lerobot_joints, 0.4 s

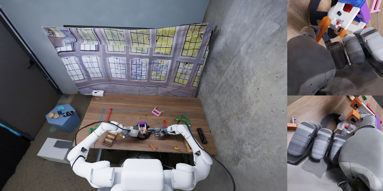R joints -32 -52 -34 -100 99 -61 -9, 452 -51 114, -12 99 0, 1 0 100, 43, tips -57 -142 233, -53 -194 234, -23 -147 130, -4 -151 127, 16 -156 123. L joints 29 59 35 -116 73 -59 -1, 408 91 114, 49 1 -87, 11 -99 5, 7, tips -63 158 219, -63 173 220, -30 149 127, -9 149 125, 11 154 120. Camera -87 5 1293, 65 0 -76, 2 -100 1
{"right_j1.pos": -32.2, "right_j2.pos": -52.3, "right_j3.pos": -33.6, "right_j4.pos": -100.4, "right_j5.pos": 98.6, "right_j6.pos": -61.3, "right_j7.pos": -9.3, "right_grip.pos": 46, "right_thumb_x.pos": -56.7, "right_thumb_y.pos": -142.1, "right_thumb_z.pos": 233.5, "right_index_x.pos": -52.7, "right_index_y.pos": -194.0, "right_index_z.pos": 233.6, "right_middle_x.pos": -22.7, "right_middle_y.pos": -147.1, "right_middle_z.pos": 130.1, "right_ring_x.pos": -4.3, "right_ring_y.pos": -151.2, "right_ring_z.pos": 127.4, "right_little_x.pos": 15.7, "right_little_y.pos": -155.9, "right_little_z.pos": 123.4, "left_j1.pos": 29.5, "left_j2.pos": 59.4, "left_j3.pos": 34.9, "left_j4.pos": -115.9, "left_j5.pos": 72.6, "left_j6.pos": -59.2, "left_j7.pos": -1.2, "left_grip.pos": 8, "left_thumb_x.pos": -63.0, "left_thumb_y.pos": 157.6, "left_thumb_z.pos": 219.3, "left_index_x.pos": -63.4, "left_index_y.pos": 173.4, "left_index_z.pos": 219.8, "left_middle_x.pos": -30.1, "left_middle_y.pos": 148.9, "left_middle_z.pos": 127.2, "left_ring_x.pos": -9.2, "left_ring_y.pos": 149.2, "left_ring_z.pos": 124.9, "left_little_x.pos": 10.5, "left_little_y.pos": 154.3, "left_little_z.pos": 120.2}

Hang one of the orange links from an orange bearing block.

{"right_j1.pos": -32.2, "right_j2.pos": -52.3, "right_j3.pos": -33.6, "right_j4.pos": -100.4, "right_j5.pos": 98.6, "right_j6.pos": -61.3, "right_j7.pos": -9.3, "right_grip.pos": 48, "right_thumb_x.pos": -56.5, "right_thumb_y.pos": -142.5, "right_thumb_z.pos": 233.4, "right_index_x.pos": -52.5, "right_index_y.pos": -193.4, "right_index_z.pos": 233.5, "right_middle_x.pos": -22.7, "right_middle_y.pos": -147.1, "right_middle_z.pos": 130.1, "right_ring_x.pos": -4.2, "right_ring_y.pos": -151.2, "right_ring_z.pos": 127.5, "right_little_x.pos": 15.7, "right_little_y.pos": -155.9, "right_little_z.pos": 123.4, "left_j1.pos": 28.6, "left_j2.pos": 59.0, "left_j3.pos": 35.7, "left_j4.pos": -115.7, "left_j5.pos": 72.3, "left_j6.pos": -59.2, "left_j7.pos": -1.6, "left_grip.pos": 0, "left_thumb_x.pos": -63.2, "left_thumb_y.pos": 157.0, "left_thumb_z.pos": 219.6, "left_index_x.pos": -63.3, "left_index_y.pos": 172.9, "left_index_z.pos": 219.6, "left_middle_x.pos": -30.1, "left_middle_y.pos": 148.9, "left_middle_z.pos": 127.2, "left_ring_x.pos": -9.2, "left_ring_y.pos": 149.2, "left_ring_z.pos": 124.9, "left_little_x.pos": 10.5, "left_little_y.pos": 154.3, "left_little_z.pos": 120.2}
